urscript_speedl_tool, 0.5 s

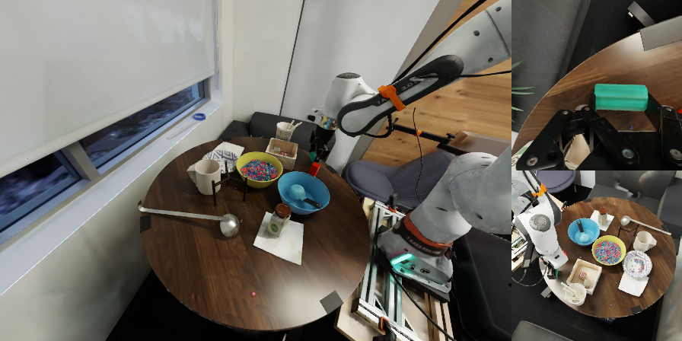R 323 431 639, 7 99 12, 13 11 -99, 61. Camera 468, 8 65 76, 99 -12 0

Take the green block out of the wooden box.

speedl(in_tool([0.000, 0.001, 0.008, 0.00, 0.00, 0.00]), a=5)
rq_move(195)
